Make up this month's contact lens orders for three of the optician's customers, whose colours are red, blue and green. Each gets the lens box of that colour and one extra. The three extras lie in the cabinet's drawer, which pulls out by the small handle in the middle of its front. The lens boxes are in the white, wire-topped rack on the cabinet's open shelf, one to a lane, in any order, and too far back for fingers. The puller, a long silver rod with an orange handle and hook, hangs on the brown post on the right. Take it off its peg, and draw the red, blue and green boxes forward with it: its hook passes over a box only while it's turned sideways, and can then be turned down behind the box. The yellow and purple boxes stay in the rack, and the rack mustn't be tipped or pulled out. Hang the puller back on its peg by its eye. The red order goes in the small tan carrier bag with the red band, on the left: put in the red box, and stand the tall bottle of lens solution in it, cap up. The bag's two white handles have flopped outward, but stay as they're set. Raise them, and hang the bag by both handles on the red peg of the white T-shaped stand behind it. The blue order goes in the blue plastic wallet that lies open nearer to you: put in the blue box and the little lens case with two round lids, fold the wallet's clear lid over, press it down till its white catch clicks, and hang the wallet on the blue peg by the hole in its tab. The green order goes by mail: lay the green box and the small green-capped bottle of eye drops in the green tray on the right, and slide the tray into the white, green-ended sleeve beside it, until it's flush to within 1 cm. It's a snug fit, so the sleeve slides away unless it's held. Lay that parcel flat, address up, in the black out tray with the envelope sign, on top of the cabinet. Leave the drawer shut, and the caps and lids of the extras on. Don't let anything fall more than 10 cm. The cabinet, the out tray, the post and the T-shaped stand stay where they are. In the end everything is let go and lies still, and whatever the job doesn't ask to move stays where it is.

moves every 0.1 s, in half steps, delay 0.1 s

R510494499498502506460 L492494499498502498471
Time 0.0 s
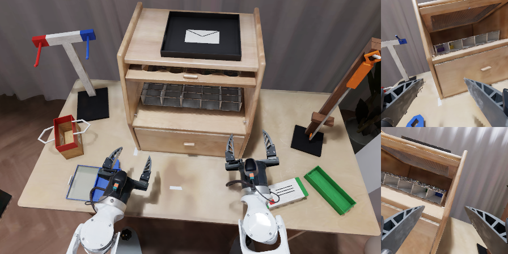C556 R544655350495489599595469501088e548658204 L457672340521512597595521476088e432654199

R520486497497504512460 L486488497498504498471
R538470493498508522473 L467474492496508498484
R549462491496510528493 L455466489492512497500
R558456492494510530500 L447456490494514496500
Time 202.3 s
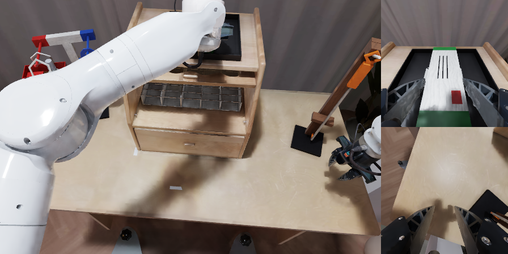C556 R618686329487599496471500596043e603588261 L510608401506565576600499492081e448574300

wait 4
L500492496
L499484492
L501464480
L500448472
L504444466
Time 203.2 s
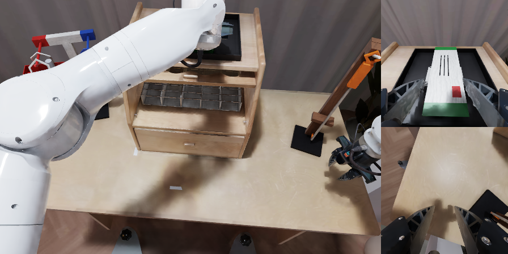C556 R618686329487599496471500596043e603588261 L509605398505566575600500493081e446573300

L501446462
L501452456
L501454452
L503458450
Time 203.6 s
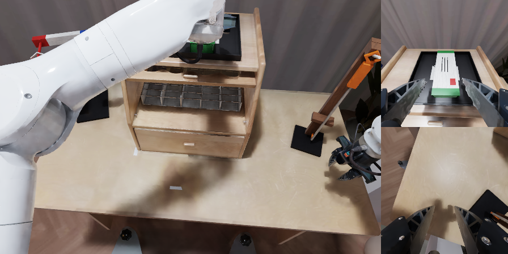C556 R618686329487599496471500596043e603588261 L508595390505566575600500493081e441568299

L503458450
L501468464
L502478478
L501488490
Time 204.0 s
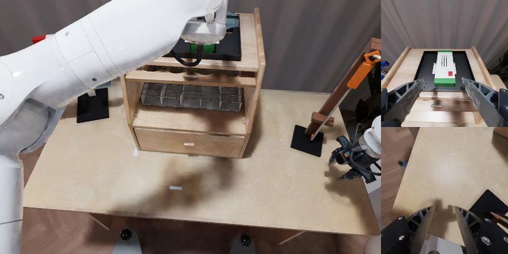C556 R618686329487599496471500596043e603588261 L508589381506565575600500493081e437565298

L502490496e498484494
L500494498e498486494
L498494502
L502496500
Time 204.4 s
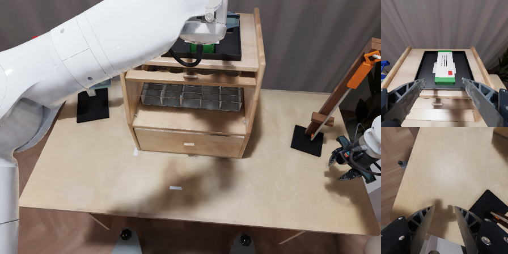C556 R618686329487599496471500596043e603588261 L508588380506565576600500493081e436563297

L502496500
L502496500
hold
hold
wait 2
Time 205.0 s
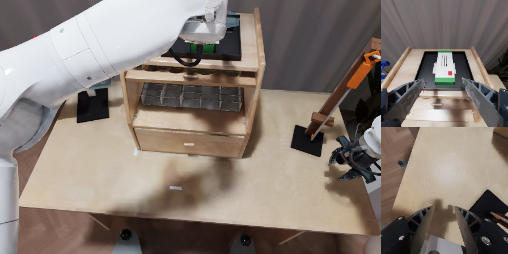C556 R618686329487599496471500596043e603588261 L508588380506565576600499492081e436563297

hold
hold
hold
hold
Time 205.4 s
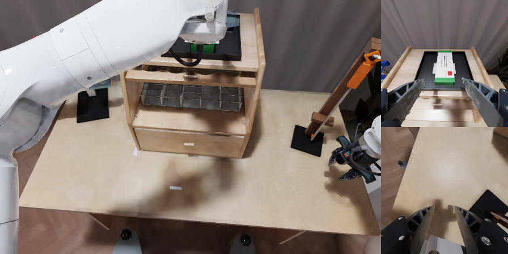C556 R618686329487599496471500596043e603588261 L508588380506565576600499492081e436563297

hold
hold
hold
hold
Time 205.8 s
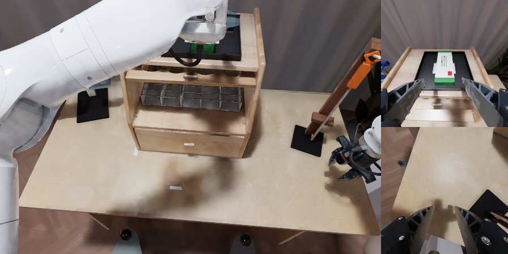C556 R618686329487599496471500596043e603588261 L508588380506565576600499492081e436563297

hold
hold
hold
hold
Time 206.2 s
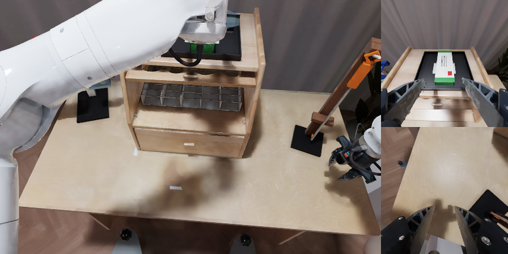C556 R618686329487599496471500596043e603588261 L508588380506565576600499492081e436563297

done
